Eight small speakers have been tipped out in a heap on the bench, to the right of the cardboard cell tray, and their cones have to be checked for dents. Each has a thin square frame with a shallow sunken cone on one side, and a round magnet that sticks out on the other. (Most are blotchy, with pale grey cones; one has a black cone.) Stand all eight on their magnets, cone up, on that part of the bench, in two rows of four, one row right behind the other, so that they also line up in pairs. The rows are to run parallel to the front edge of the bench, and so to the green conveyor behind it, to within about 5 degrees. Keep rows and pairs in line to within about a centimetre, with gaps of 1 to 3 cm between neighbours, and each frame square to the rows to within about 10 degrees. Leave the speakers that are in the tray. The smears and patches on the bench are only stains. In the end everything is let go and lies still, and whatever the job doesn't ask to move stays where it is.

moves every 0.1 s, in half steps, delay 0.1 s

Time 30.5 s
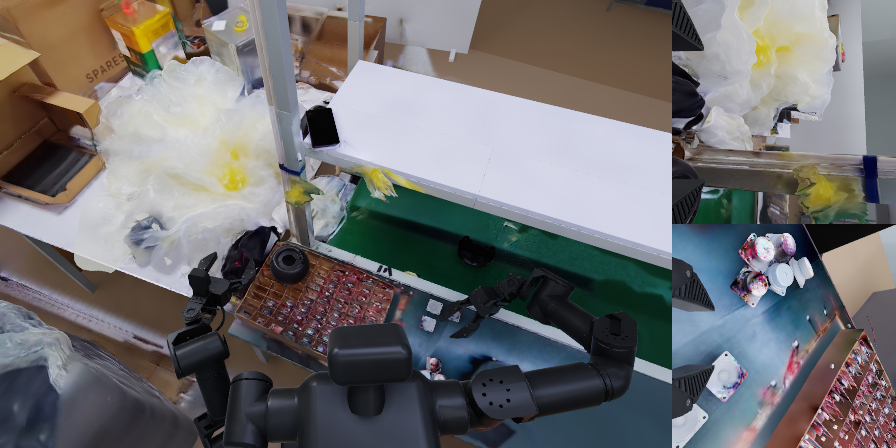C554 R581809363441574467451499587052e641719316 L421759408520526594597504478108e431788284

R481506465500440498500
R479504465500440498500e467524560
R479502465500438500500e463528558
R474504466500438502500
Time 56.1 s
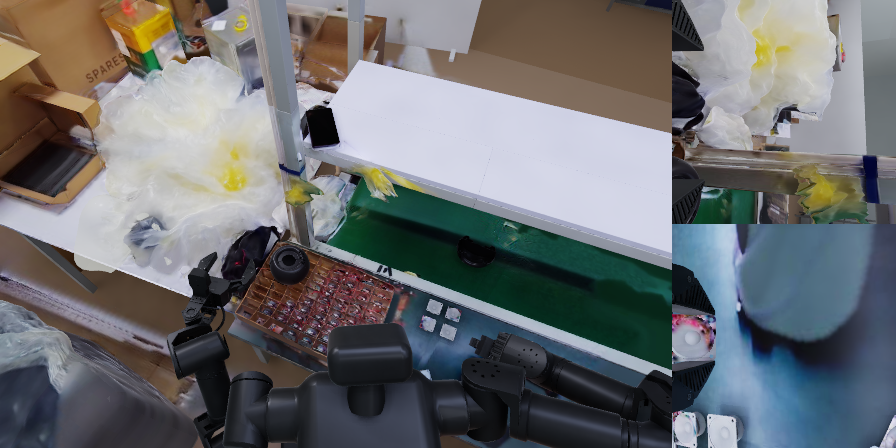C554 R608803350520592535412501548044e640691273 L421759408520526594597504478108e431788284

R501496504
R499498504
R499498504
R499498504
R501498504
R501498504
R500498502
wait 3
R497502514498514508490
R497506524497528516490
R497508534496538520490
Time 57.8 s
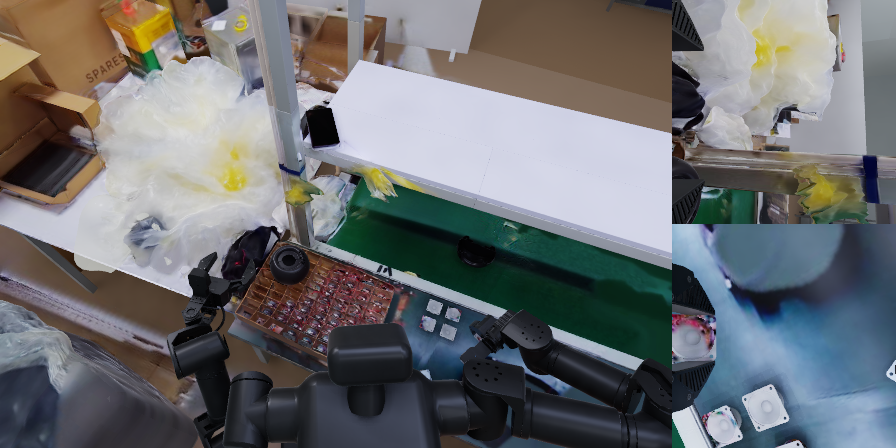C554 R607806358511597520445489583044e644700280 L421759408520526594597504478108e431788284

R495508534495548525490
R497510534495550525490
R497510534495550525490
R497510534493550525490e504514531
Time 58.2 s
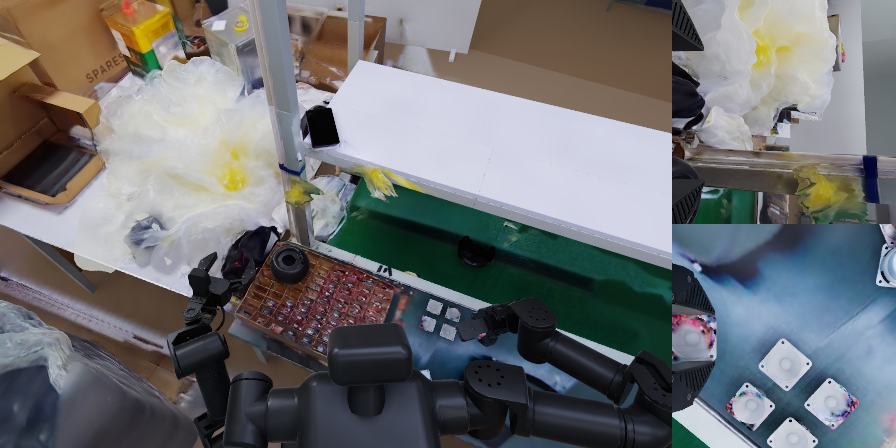C554 R606808364497599513482487597044e645705285 L421759408520526594597504478108e431788284

R497510534493550525490e504512531
R499510533493550523490
R499510533493550523490
R497512532495544522490
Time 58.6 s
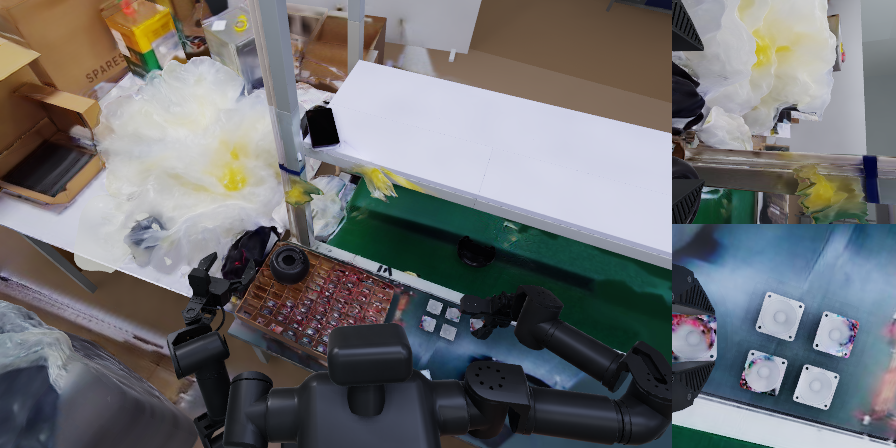C554 R604811370483598511522493597044e645708290 L421759408520526594597504478108e431788284

R498514530496538520490
R500516520498524512490
R503516517499512504490
R499514506
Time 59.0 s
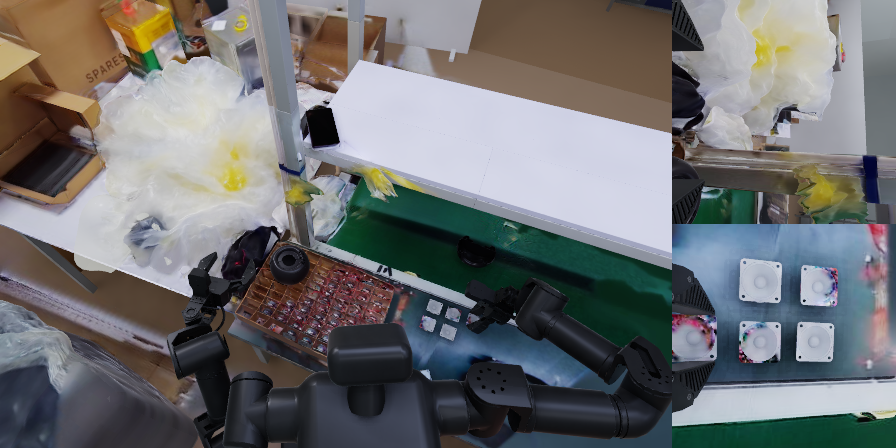C554 R604814374476596513540498591044e645711293 L421759408520526594597504478108e431788284

R499512504
R500508500500500502514
R500504500500500502509
R502502498498500500506
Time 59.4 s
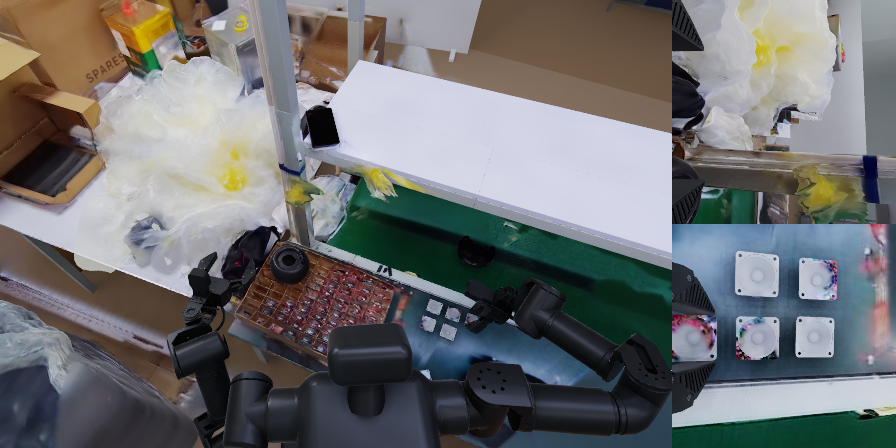C554 R604815375476596513541498591051e645711295 L421759408520526594597504478108e431788284

hold
hold
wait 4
R502488500
R502476498
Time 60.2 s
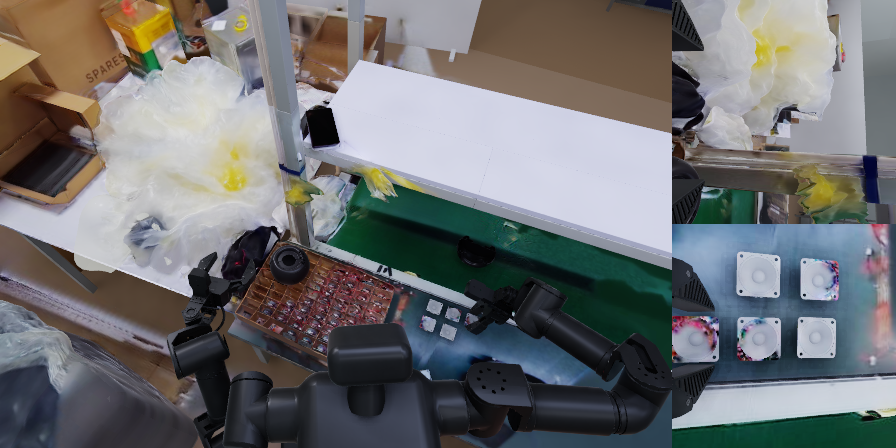C554 R604815374476596511541499591052e645711293 L421759408520526594597504478108e431788284

R485472474503490507489
R466472448504478511489
R454486419501468515492
R444494407500462518500
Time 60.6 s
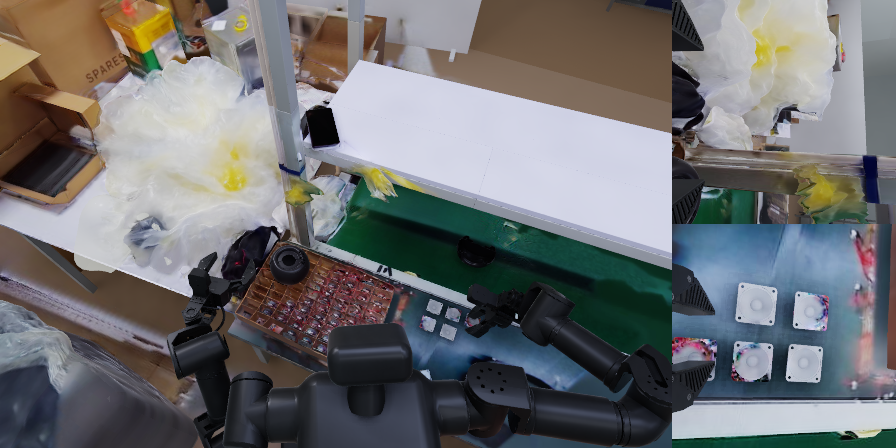C554 R598809366468594510526499597042e645708286 L421759408520526594597504478108e431788284

R442500398498462520500
R440500397498462520500
R439500399498462520500e493470482
R439500399498462520500e495472495
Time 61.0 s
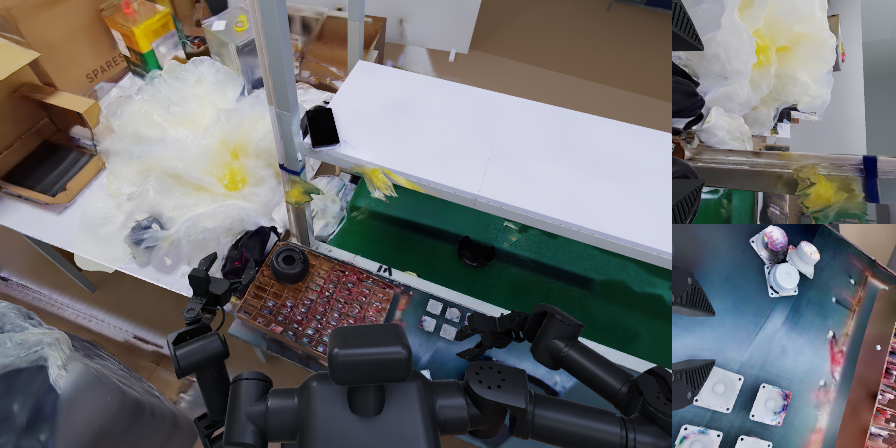C554 R585808346453588498497500600042e644704278 L421759408520526594597504478108e431788284

R445502403498462518500
R446500407498464518500
R454502425498466518500
R463504441499468516500
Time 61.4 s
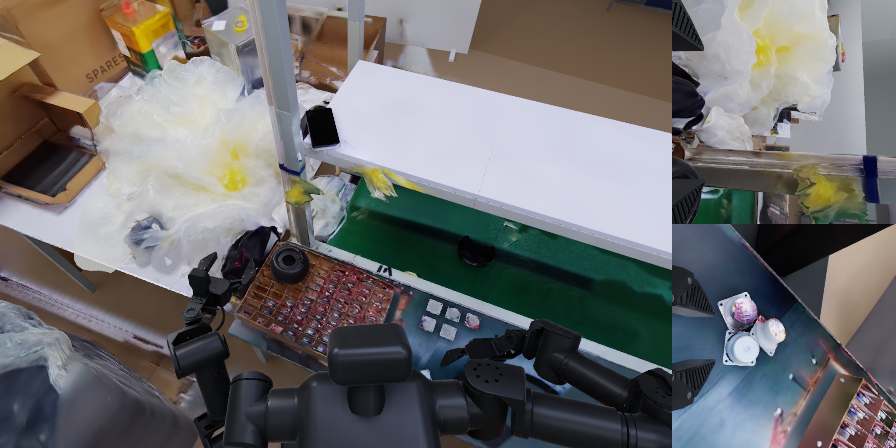C554 R574808328444581484469498595042e644702279 L421759408520526594597504478108e431788284

R475510462500478510500
R479512475499488506500
R488506489
R495500495
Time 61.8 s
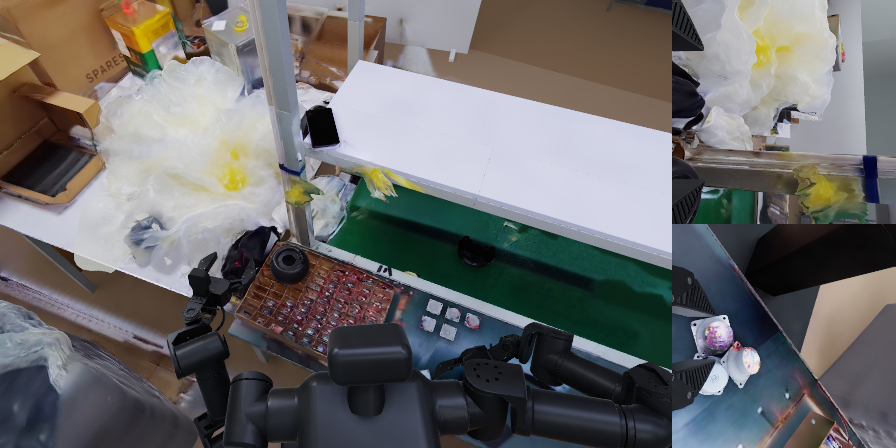C554 R570810322442578477459497591042e645704283 L421759408520526594597504478108e431788284

hold
hold
R489514494
R478528489
R476528487
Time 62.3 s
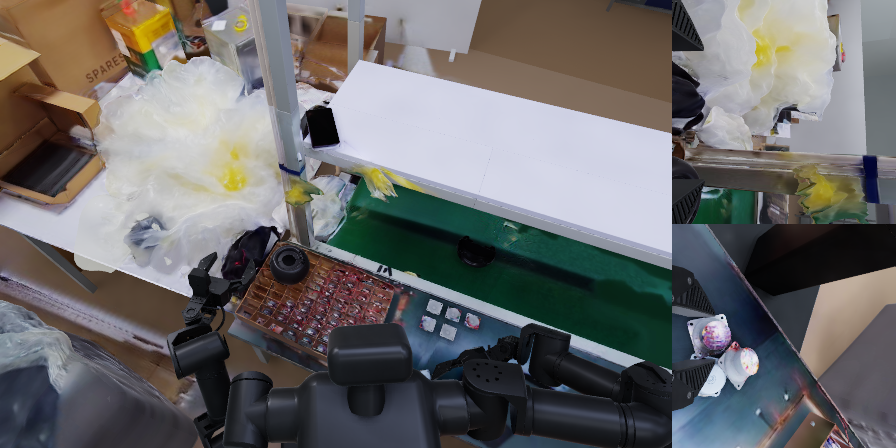C554 R568813322443579478459496591042e645705284 L421759408520526594597504478108e431788284

R480520488
R486514491
R489510494
R493504496500502502479
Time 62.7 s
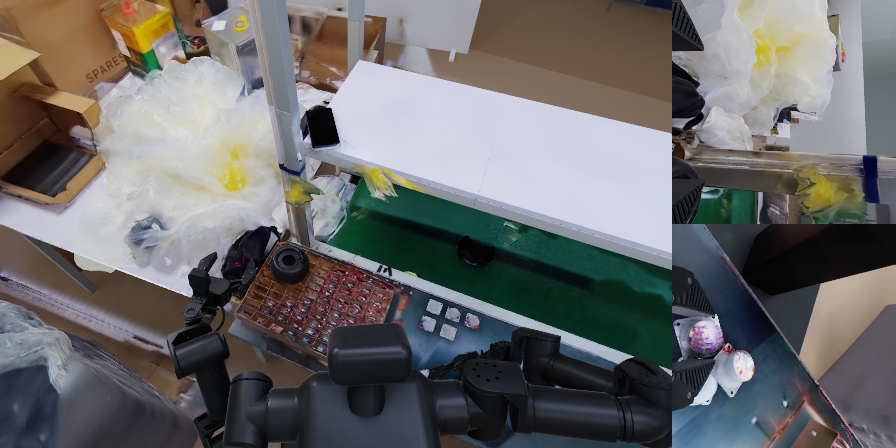C554 R565816320442578477459497591042e645707287 L421759408520526594597504478108e431788284

R496502497500502502479
R498500498500500500485
R500500500500500500488
R500500500500500500488
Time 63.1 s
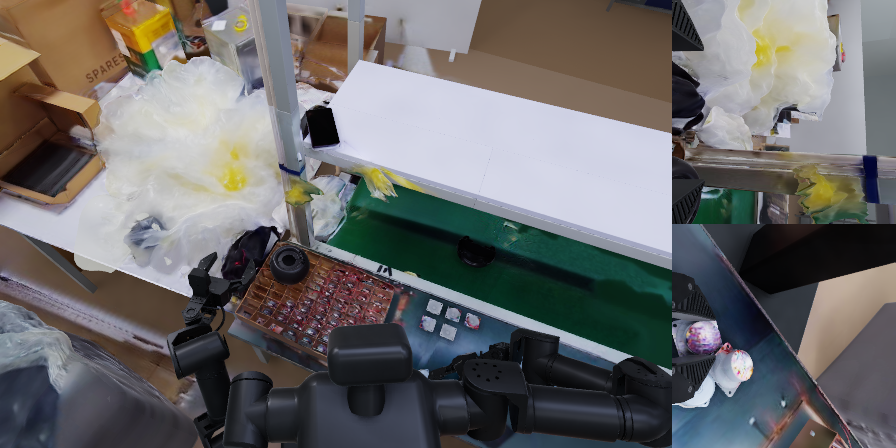C554 R565816320442578477460496591034e645707286 L421759408520526594597504478108e431788284

R500500500500500500488
R503492495
R504486491
R508468489504498499490
R512454490507494495490
R526448495523484486490
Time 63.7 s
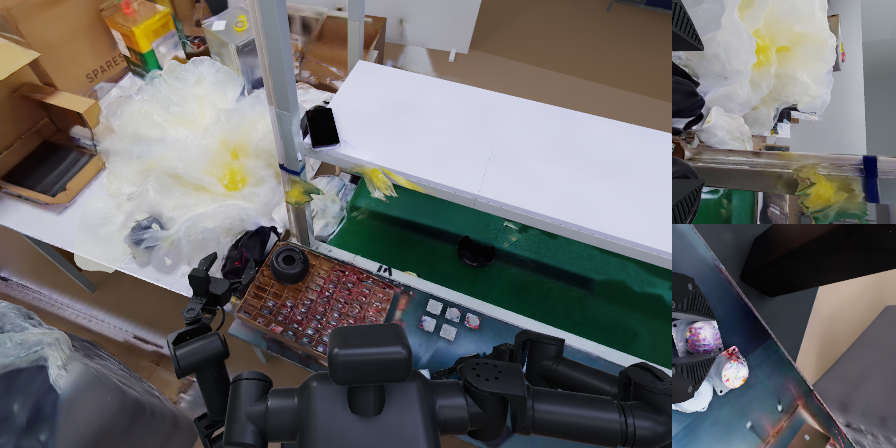C554 R567811317444580477458496591034e643702280 L421759408520526594597504478108e431788284

R537448500539474482490
R533458499536476483490
R529472500530480486490e473452453
R514484501516490493490e485470483
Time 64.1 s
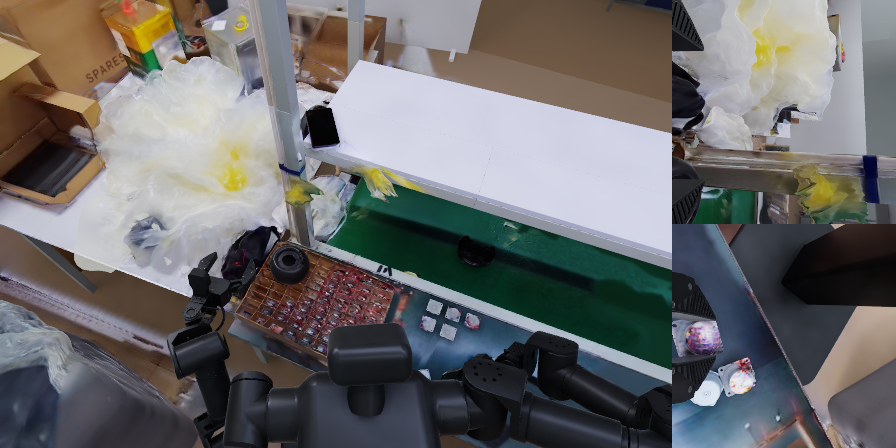C554 R574803317457590491441480578034e639694268 L421759408520526594597504478108e431788284

R504496499
R498498500
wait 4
R515504505511492494490
R533510509523486486490
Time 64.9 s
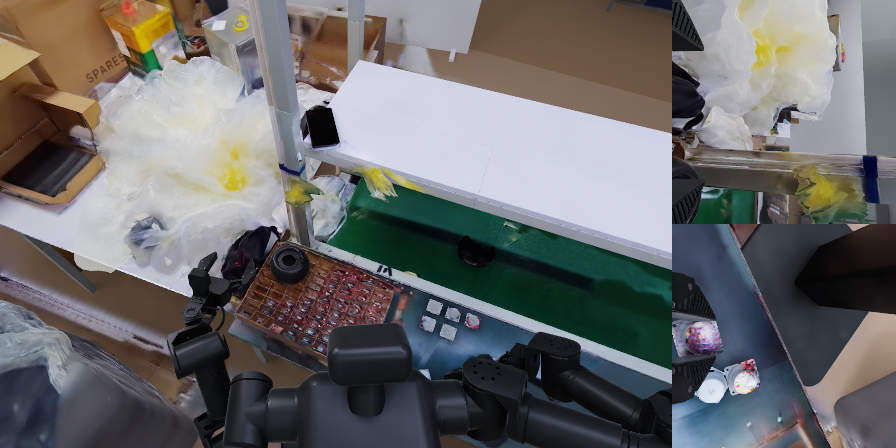C554 R576803317460592493438478575034e637690265 L421759408520526594597504478108e431788284

R541510511530482482490
R541508511535478479490
R541508511539476478490
R539508510541476478490
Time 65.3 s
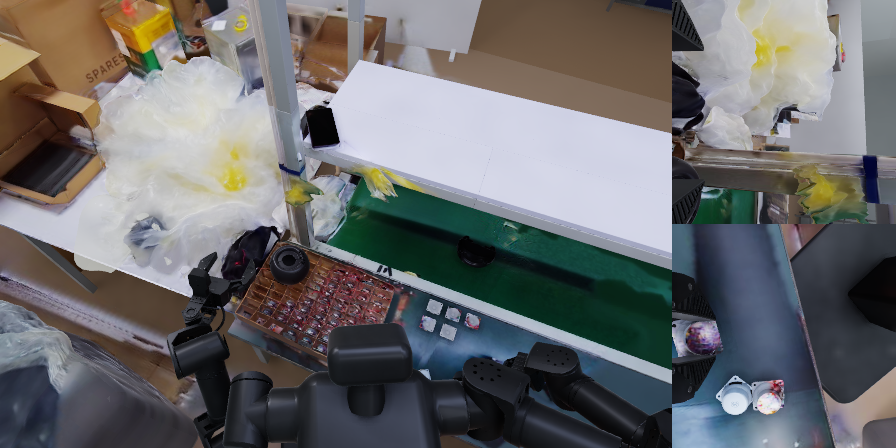C554 R586805320475596513422472556034e631687256 L421759408520526594597504478108e431788284

R541510509539476478490
R539510508539476478490e446494436
R539510510539478480490e442502435
R537510508539480480490
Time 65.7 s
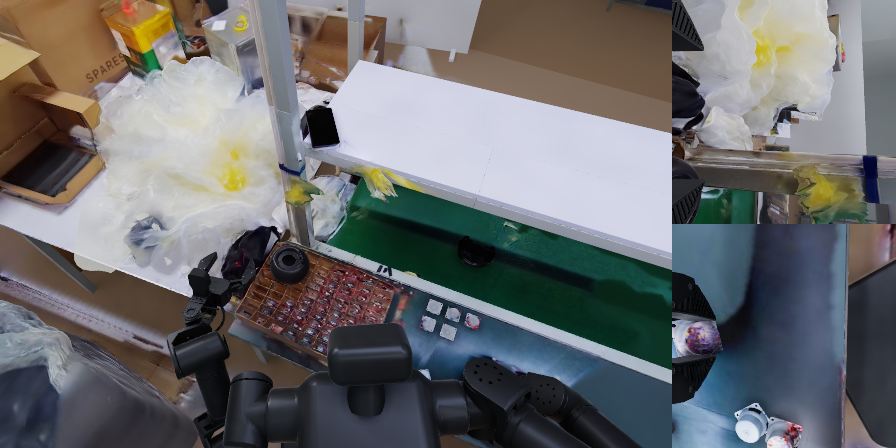C554 R596807323486591539408474530034e620687242 L421759408520526594597504478108e431788284

R537512510539480480490
R533514507537482481490
R532516505530486486490e471522471
R524516503522490490490e494516491
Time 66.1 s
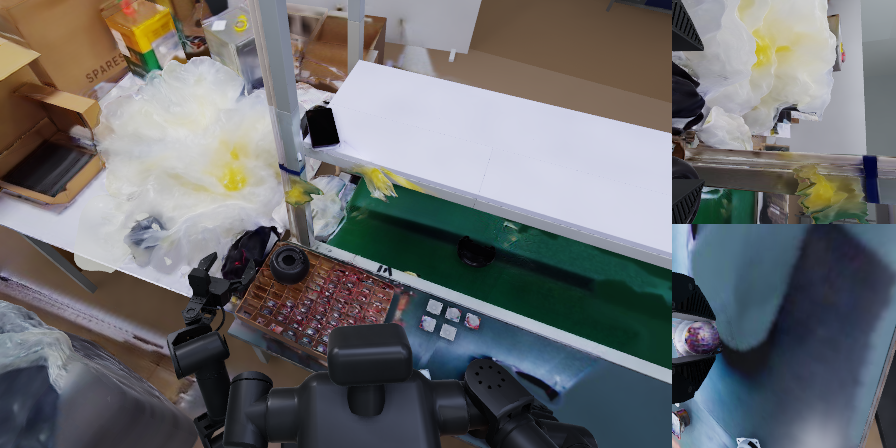C554 R603809325492579561402483509034e610692231 L421759408520526594597504478108e431788284

R516520499511494494490
R513522499505498497490
R505514503
R500512502
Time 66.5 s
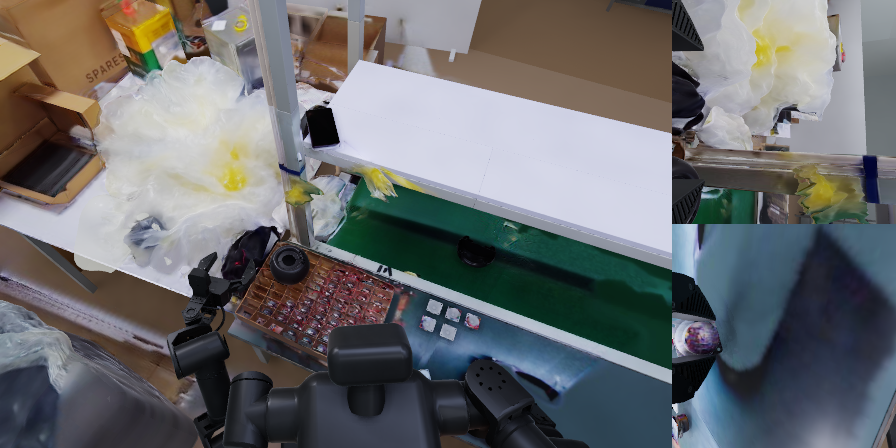C554 R606813325492576565401486505034e610695230 L421759408520526594597504478108e431788284

R500506502502500500524
R500504500502500500524
R500502500500500500519e509496508
R500502500500500500508e511496508
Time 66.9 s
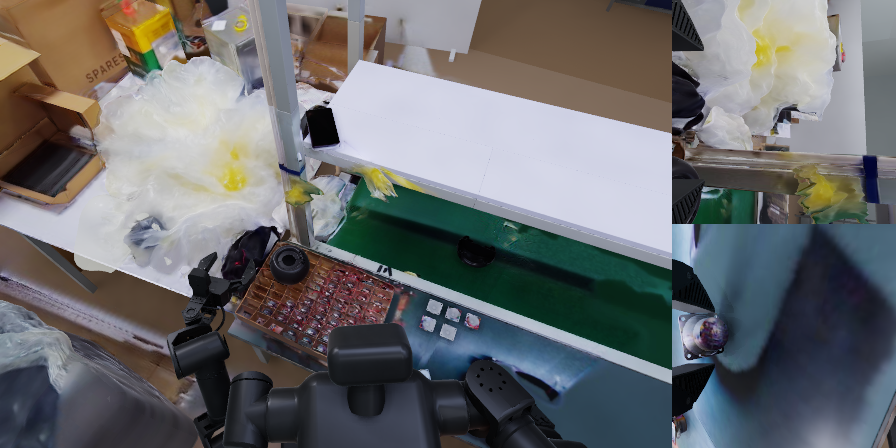C554 R606814326492575565401486504055e611696230 L421759408520526594597504478108e431788284

hold
hold
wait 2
R502498500488500499500
R502494502474498497500
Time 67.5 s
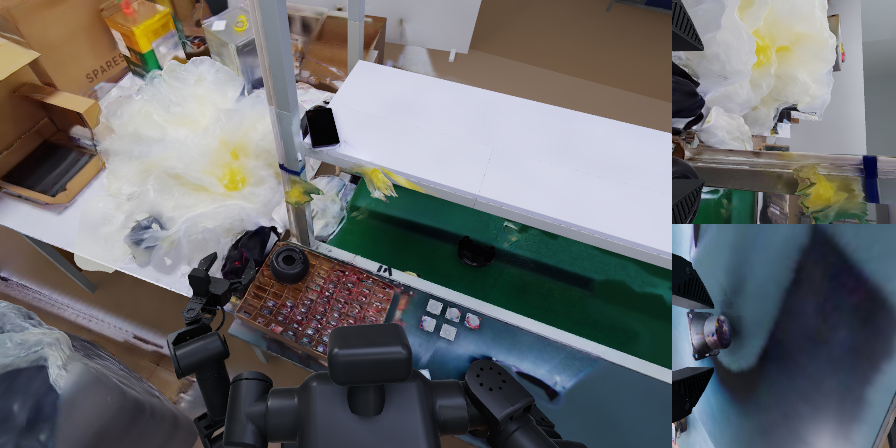C554 R606814324493578562401486506056e614694234 L421759408520526594597504478108e431788284

R496486509466492495500
R496484509460490494500
R498482512457488493500e584468614
R498482512454488494500e585478632
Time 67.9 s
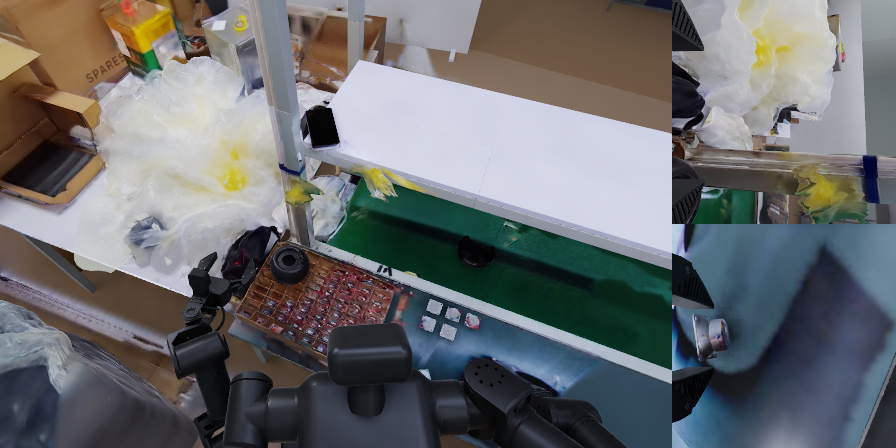C554 R606812325493593536401490507056e627689250 L421759408520526594597504478108e431788284

R502486511454488494500
R505486515455488493500
R503488515457490493500
R501488516458492495500
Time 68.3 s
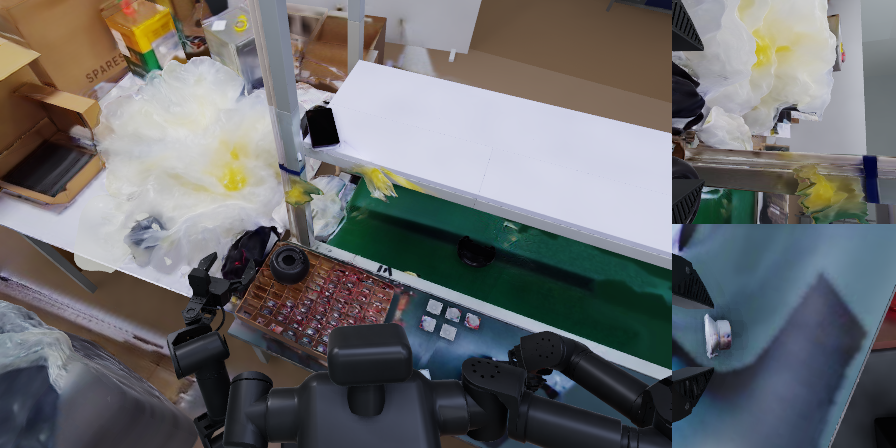C554 R606810325497600500400497503056e640691276 L421759408520526594597504478108e431788284

R501490513464494497500
R499494512472494496500
R498498508482496498500
R496502507490498500500
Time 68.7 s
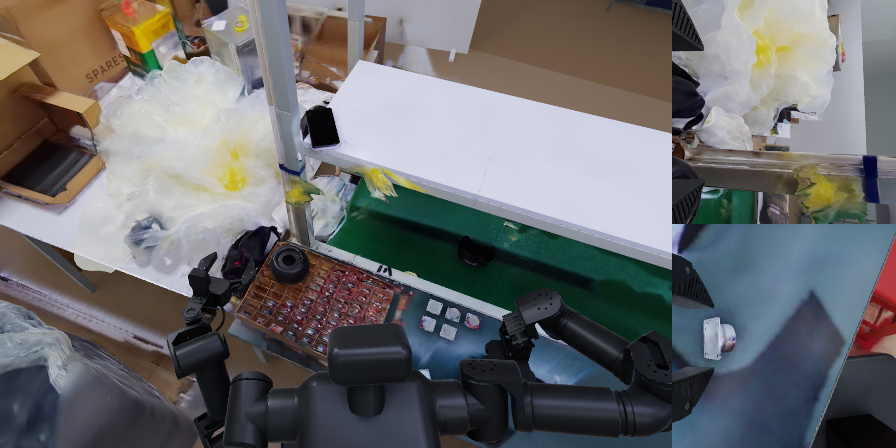C554 R606808326500598478400500500056e644698293 L421759408520526594597504478108e431788284

hold
hold
hold
hold
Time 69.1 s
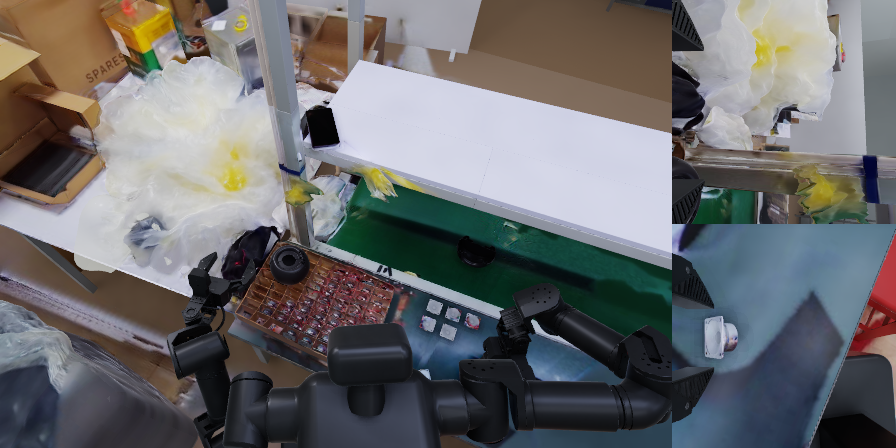C554 R606808327500597476400500500056e645701296 L421759408520526594597504478108e431788284

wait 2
R501518496
R500534492498500500500
R499534487494500499500
R500528490
R501522494
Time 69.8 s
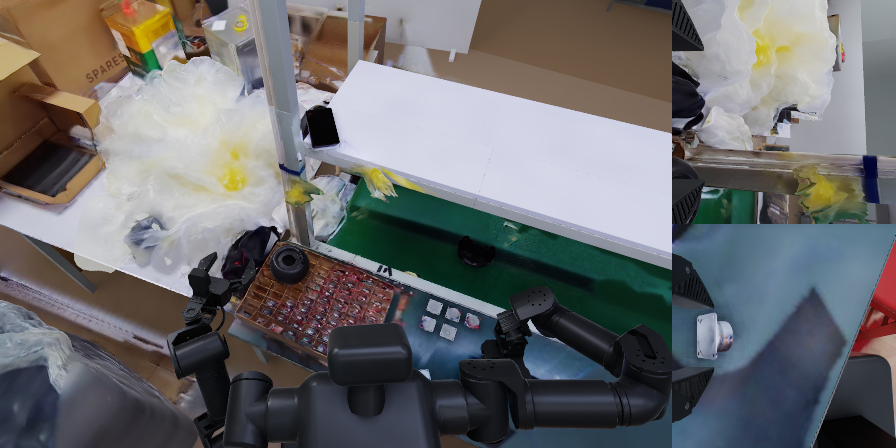C554 R606814325501597475400500499056e645704298 L421759408520526594597504478108e431788284

R499516494
R499508496500498500476
R500502498500498500476
R500500500500500502483
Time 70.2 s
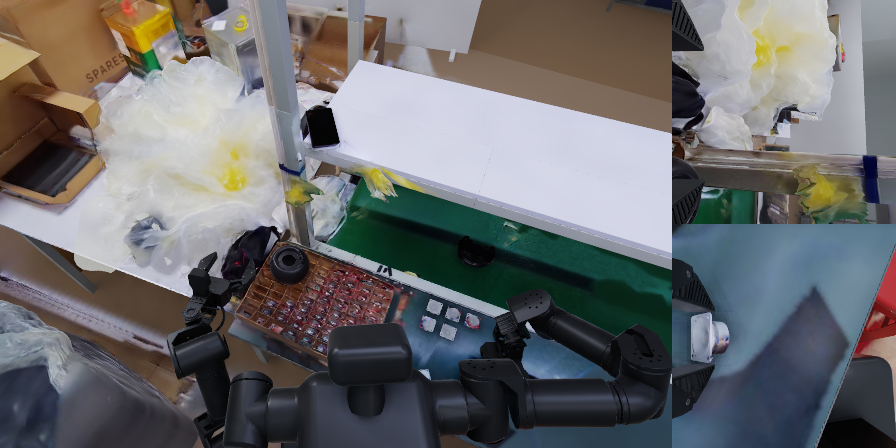C554 R606816325501597475400501499044e645705298 L421759408520526594597504478108e431788284

R498500500500500502490
R500502500500500500490
R500502500500500500490
R502492500
R502482500
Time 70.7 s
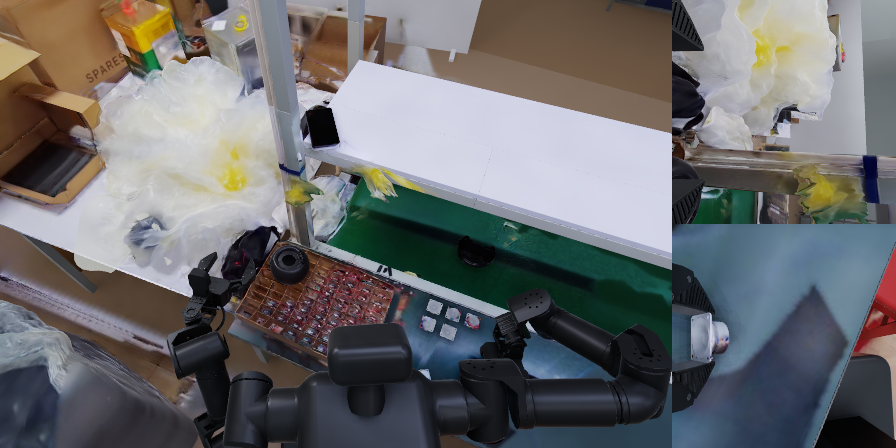C554 R606816324500596474400500499044e645704298 L421759408520526594597504478108e431788284

R501464506504502499490
R498452512509502498490
R496448530526510493490
R493448543540516492490
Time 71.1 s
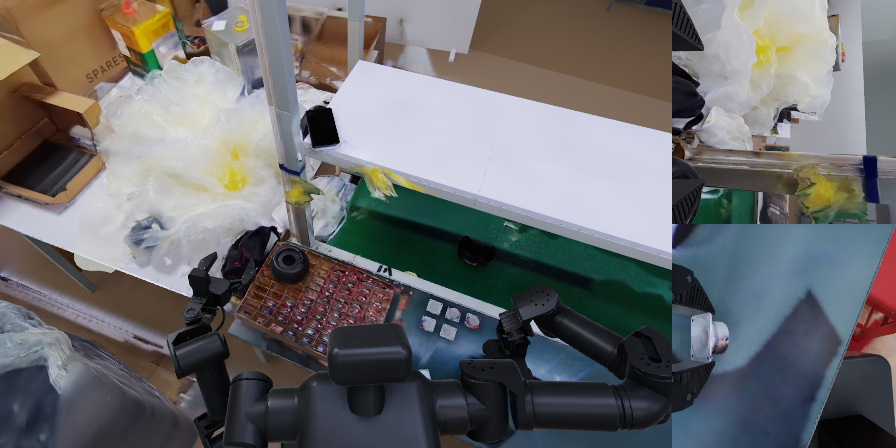C554 R606807328501598483400502503044e644698292 L421759408520526594597504478108e431788284

R493460535536512493490
R494474527528510494490
R495486513515506497490e489474473
R496494501e493484492
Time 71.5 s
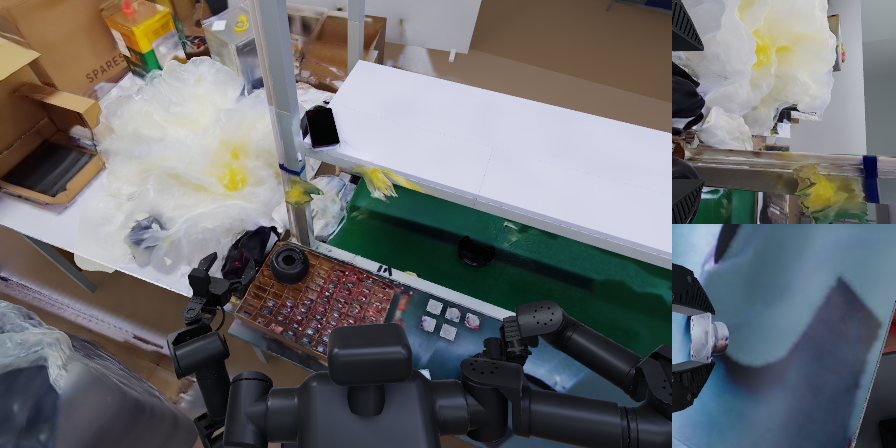C554 R605801334505600503401504512044e641690281 L421759408520526594597504478108e431788284

hold
hold
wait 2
R497506514507486504490
R494512527514472509490
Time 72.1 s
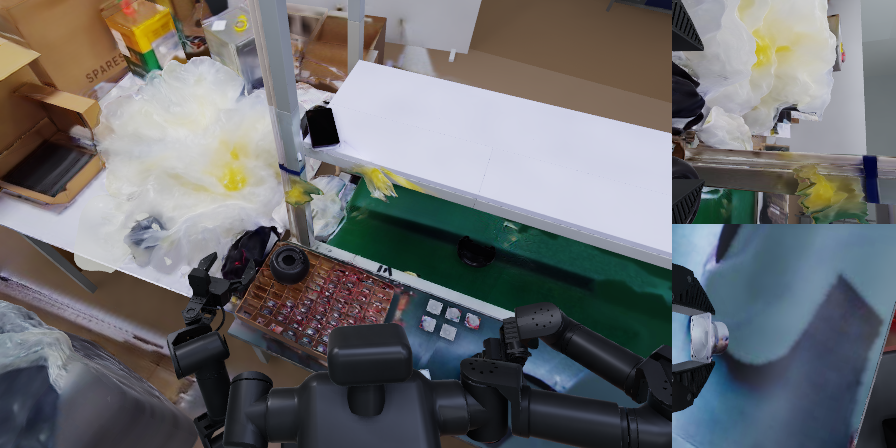C554 R604802335504600505400504507044e641689280 L421759408520526594597504478108e431788284

R493514531518462514490
R495514534521456515490
R495512536523454515490
R491512535525452516490
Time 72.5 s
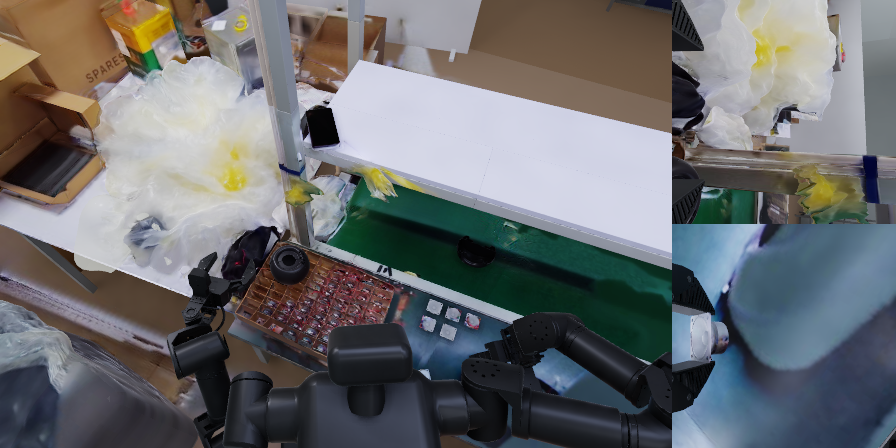C554 R603805342489597520404494474044e641691277 L421759408520526594597504478108e431788284

R491514533525450516490
R490514529523452517490e495496485
R490516527523452517490e498492500
R495520522521452515490
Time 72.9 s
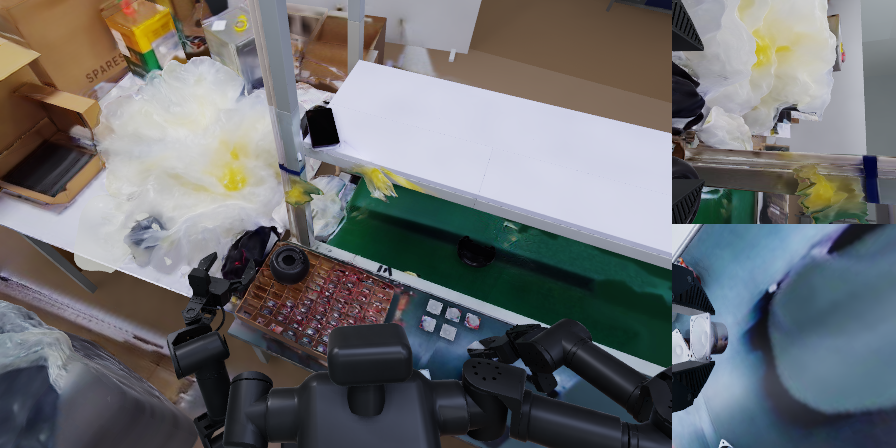C554 R600807351467589530422492438044e641693274 L421759408520526594597504478108e431788284

R498524520521454515490
R497524526521454515490
R497526522518460514490
R499526524516464512490
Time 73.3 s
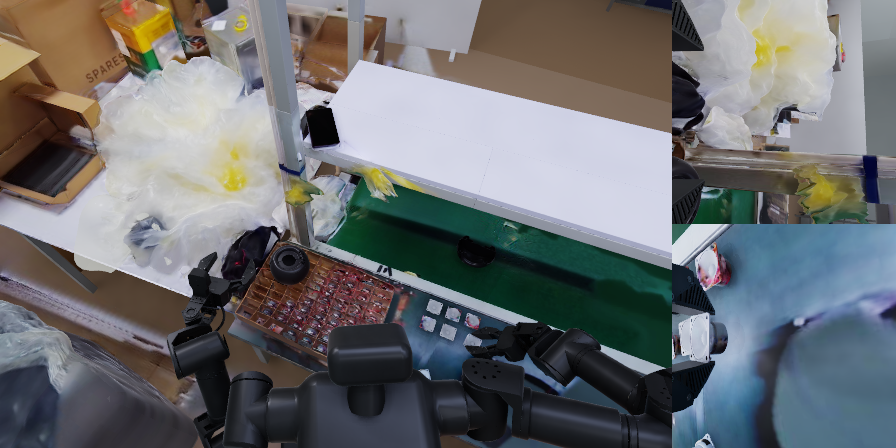C554 R599811356447580529449497414044e643697278 L421759408520526594597504478108e431788284

R500524518511478506490
R501524515505490503490
R501518506
R502514502
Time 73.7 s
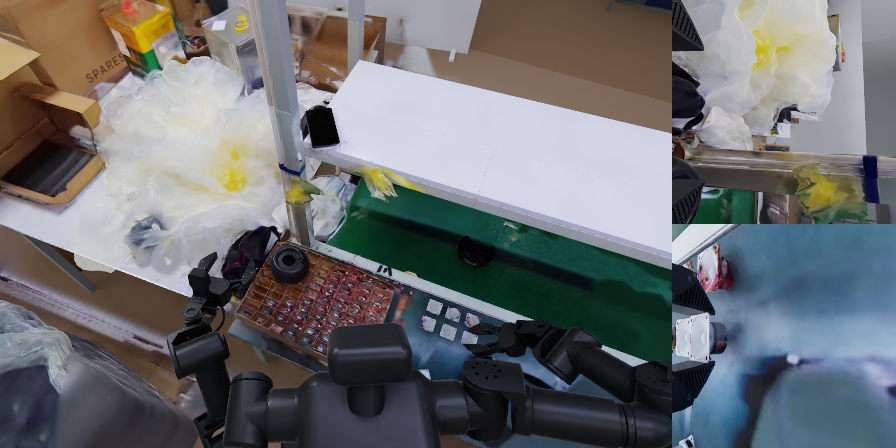C554 R598815359441576527459501409044e644702284 L421759408520526594597504478108e431788284

R502508500500500500514
R500504500500500500509
R500502500500500500506
R500502498
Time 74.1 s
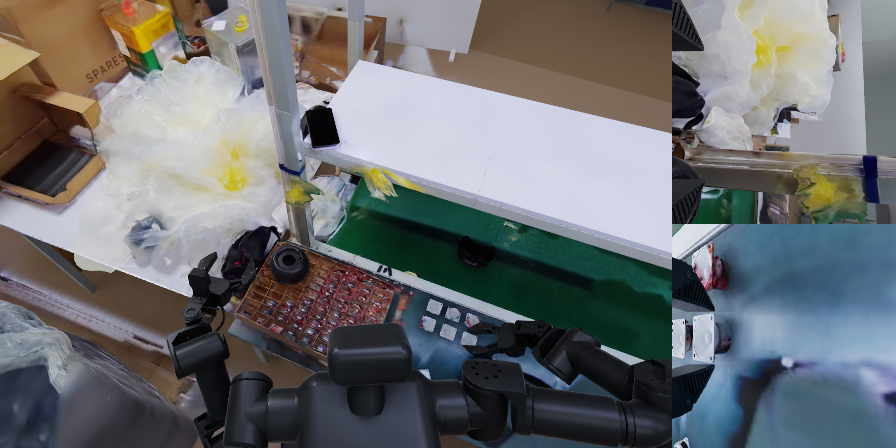C554 R599815359441576527459501409052e645703284 L421759408520526594597504478108e431788284

hold
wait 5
R506486499
R511470496
R483466476500492500492
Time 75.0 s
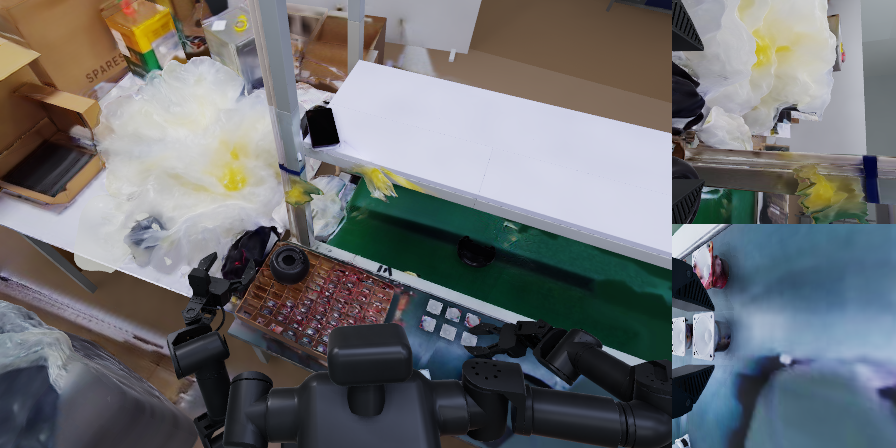C554 R600813358441576527459500409052e644701283 L421759408520526594597504478108e431788284

R452470455500484500492
R421480437498474500494
R409490428498470500500
R403494427498470502500e499480514
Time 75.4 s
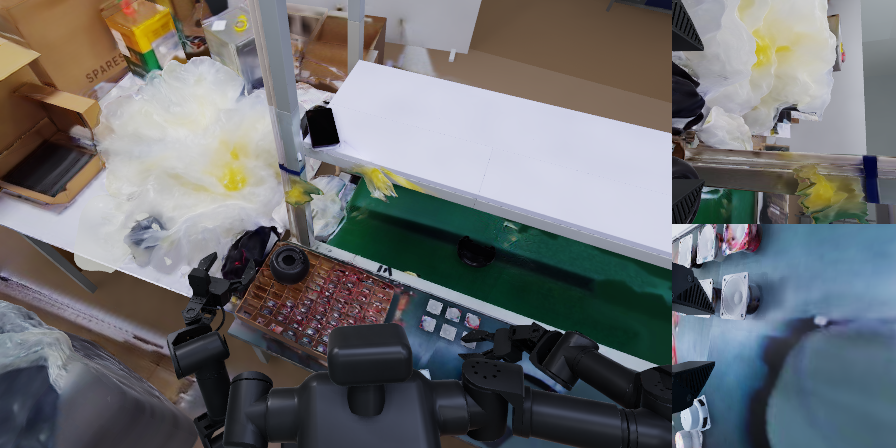C554 R586809346438577516475500403045e643698280 L421759408520526594597504478108e431788284

R407496427496470499500e499482522
R421500437496470499500
R433498451498472502500
R455504470498482502500
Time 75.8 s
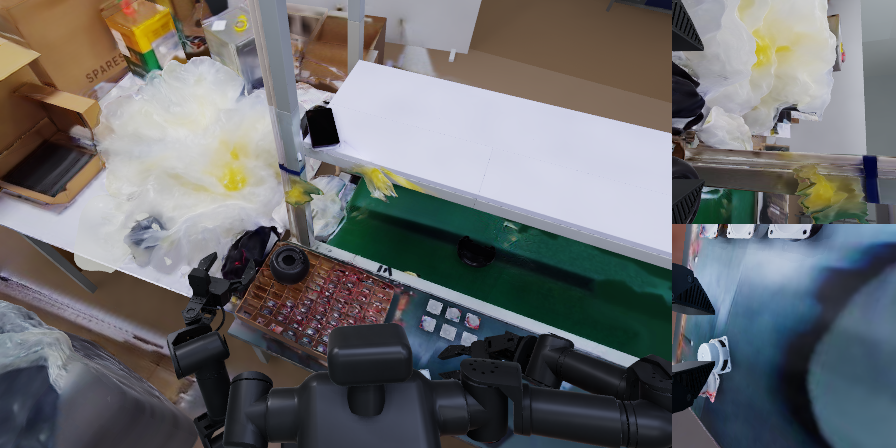C554 R571809334437577502496499400045e643696284 L421759408520526594597504478108e431788284

R467508483500490502500
R484508490
R493502494
hold
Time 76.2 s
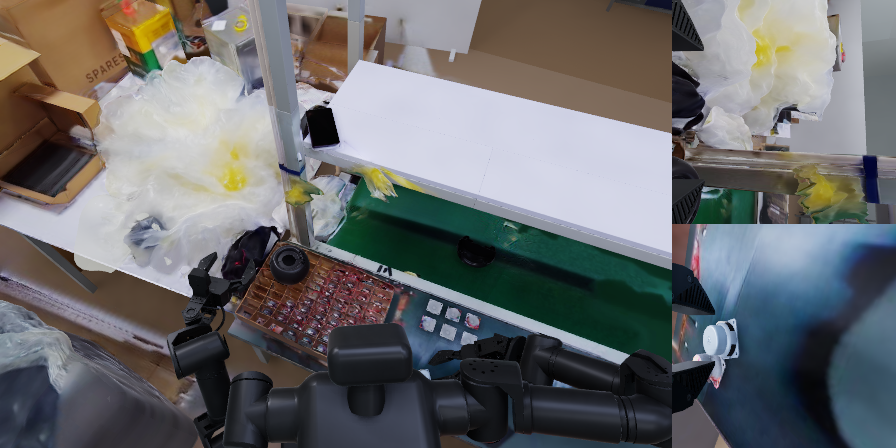C554 R567810332436577499500499400045e644699286 L421759408520526594597504478108e431788284

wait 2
R486514497
R476528497
R475528493
R481524494
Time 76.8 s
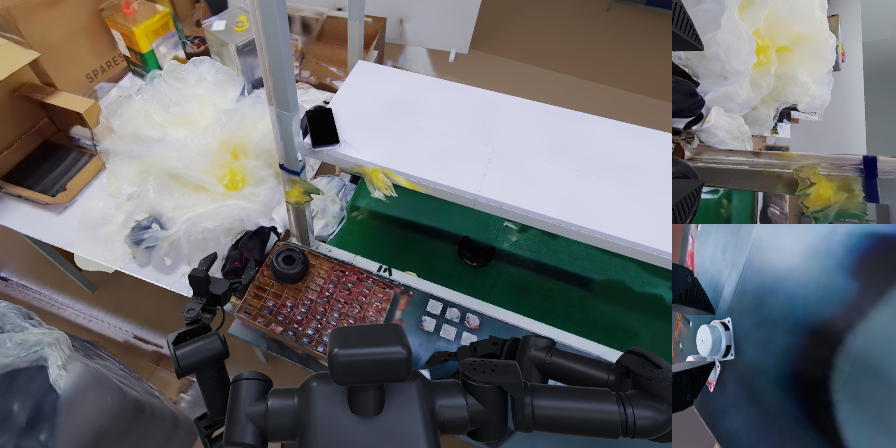C554 R563814332436577499500499400045e645702289 L421759408520526594597504478108e431788284

R488518498
R492512498
R496506499500498500476
R500502500500498500476
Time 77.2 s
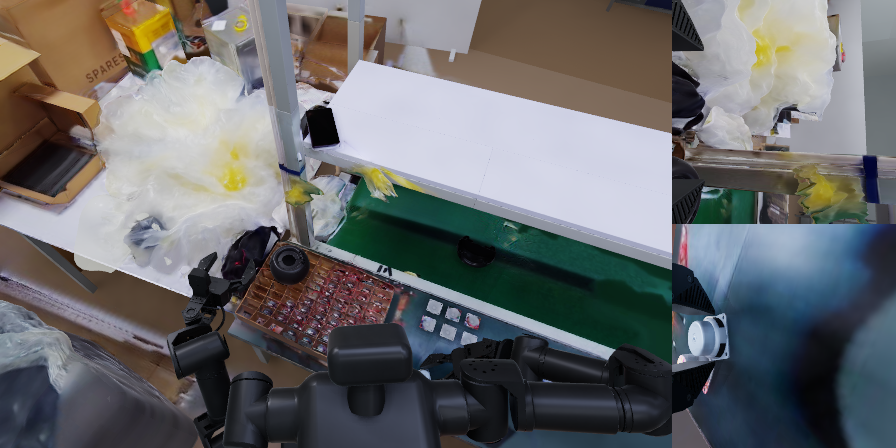C554 R561817332436577499501499400039e645704292 L421759408520526594597504478108e431788284

R502500500500500500483
R500500500500500500488
R500500500500500500488
R500500500500500500488
R506492501
R509486504
